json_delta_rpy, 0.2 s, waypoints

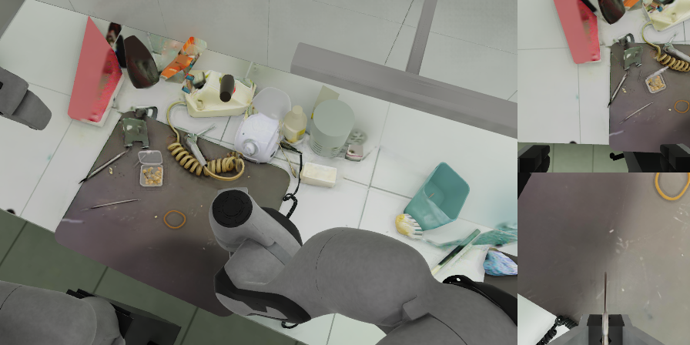R 302 98 77, 1 1 -100, 87 49 1, 4. L 308 553 337, 4 0 -100, 3 -100 0, 78. Camera 112 -33 1105, 33 14 -93, 39 -92 0

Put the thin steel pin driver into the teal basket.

{"right": {"position": {"x": 26.6, "y": -39.6, "z": 17.0}, "rotation": {"roll": -1.0, "pitch": 1.0, "yaw": 1.0}, "grip": 0.02}, "left": {"position": {"x": -0.1, "y": 0.0, "z": 0.0}}}
